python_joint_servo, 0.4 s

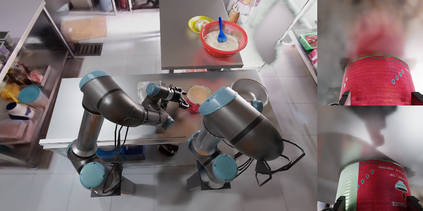R joints 34 -92 145 -126 -43 -113, 420 -330 76, 49 58 -65, -76 65 0, 88. L joints 38 -55 116 -196 -112 20, 453 -211 74, 13 -75 -65, 98 17 -1, 88. Camera -113 -4 1056, 48 -1 -88, -5 -100 -2
right.servo_j([0.598, -1.607, 2.536, -2.203, -0.745, -1.964])
right.gripper.move(0.088)
left.servo_j([0.671, -0.965, 2.018, -3.414, -1.947, 0.342])
left.gripper.move(0.088)

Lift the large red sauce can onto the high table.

right.servo_j([0.636, -1.683, 2.482, -2.106, -0.730, -1.913])
left.servo_j([0.688, -1.037, 1.991, -3.321, -1.963, 0.356])
left.gripper.move(0.087)
